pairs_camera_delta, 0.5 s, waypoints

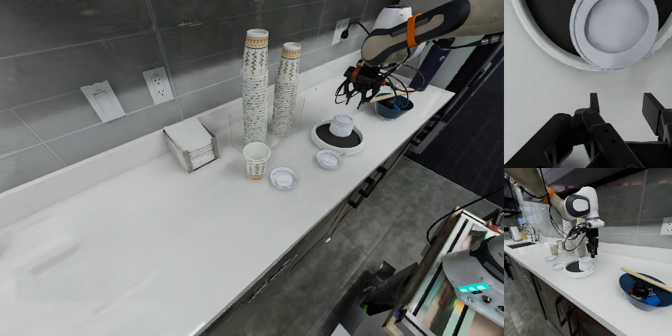R 446 -280 887, 0 63 77, -78 -48 40, 45. Camera 579, 0 -68 -74

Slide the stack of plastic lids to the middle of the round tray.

position x=-2 y=+11 z=+0 rotation rx=-3.2 ry=+0.0 rz=+0.3 grip=+1
